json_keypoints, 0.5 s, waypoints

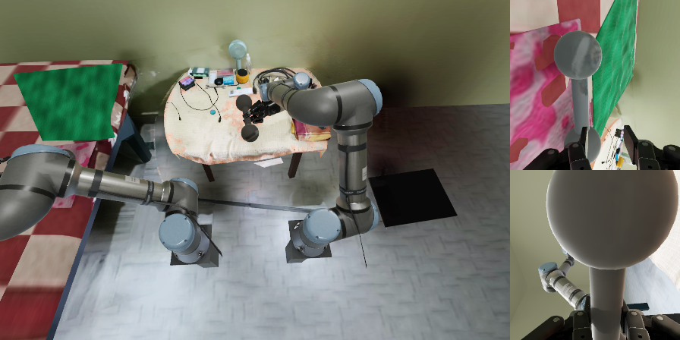R 536 1 649, -41 91 -6, 0 -6 -100, 32. L 321 975 675, 85 -26 -45, 46 -2 89, 45. Camera -199 -15 1469, 48 -2 -88, -5 -100 -1
{"right": {"points": [584.9, -108.0, 655.6, 536.0, 3.1, 674.7, 536.2, -0.1, 622.5]}, "left": {"points": [218.4, 1005.8, 729.0, 335.9, 974.5, 703.4, 305.9, 975.6, 646.2]}}

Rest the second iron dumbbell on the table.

{"right": {"points": [638.0, -50.7, 593.2, 585.6, 57.5, 586.8, 586.1, 54.7, 567.0]}, "left": {"points": [218.4, 1005.7, 729.1, 335.7, 974.4, 703.3, 306.0, 975.4, 646.5]}}
